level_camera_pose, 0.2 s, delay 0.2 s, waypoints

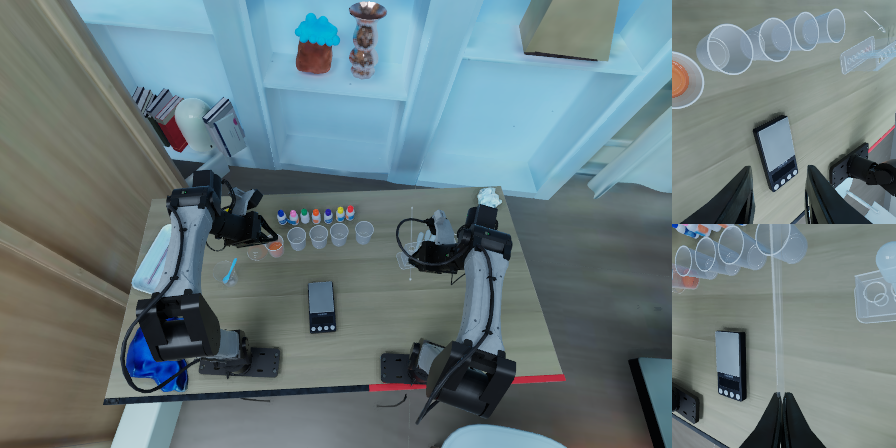R 195 802 326, -53 80 27, 85 52 10, 3. L -160 789 378, 64 76 11, 77 -63 -10, 31. Camera 987, 1 88 47, 100 -1 0
R549700332447580527585552510003 L460697344564576511577437490031

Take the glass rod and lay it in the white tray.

R532698334435571526575565513000 L476691345573567514569429485032
